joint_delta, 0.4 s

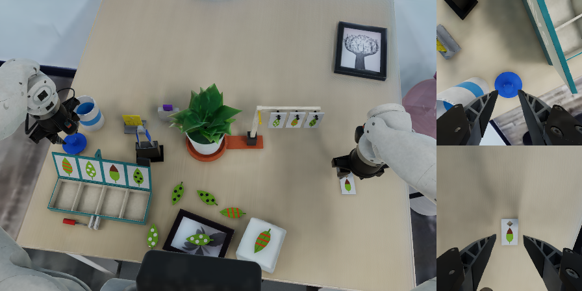R joints 0 -31 -26 -85 127 57 -31, 422 -327 47, 1 1 -100, 13 -99 -1, 50. L joints -7 -30 36 -67 -2 -24 -59, 443 443 64, 0 0 -100, -87 50 0, 37. Camera 20 -25 988, 43 6 -90, 13 -99 0

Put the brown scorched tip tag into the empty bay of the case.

R512483467513501489517500 L500500500500500500500501
